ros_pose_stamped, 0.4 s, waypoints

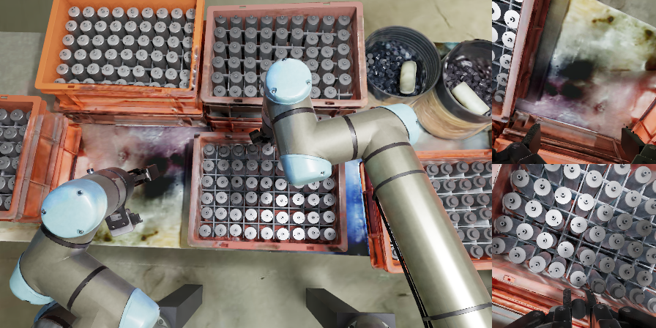R 515 -39 216, 0 1 -100, -38 92 0, 17. L 404 296 264, 33 12 -94, -33 94 0, 88. Camera 268 11 1013, 22 3 -97, 2 -100 -2
right_pose: {position: {x: 0.5154, y: -0.0389, z: 0.2164}, orientation: {x: -0.196, y: 0.981, z: 0.003, w: 0.002}}
right_gripper: {position: 0.0167}
left_pose: {position: {x: 0.4038, y: 0.2959, z: 0.2636}, orientation: {x: -0.165, y: 0.971, z: 0.030, w: 0.173}}
left_gripper: {position: 0.0876}

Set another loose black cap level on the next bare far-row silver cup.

right_pose: {position: {x: 0.5162, y: -0.0303, z: 0.1186}, orientation: {x: -0.191, y: 0.982, z: 0.003, w: 0.002}}
right_gripper: {position: 0.0002}
left_pose: {position: {x: 0.4039, y: 0.2960, z: 0.2637}, orientation: {x: -0.166, y: 0.971, z: 0.030, w: 0.172}}
left_gripper: {position: 0.0871}
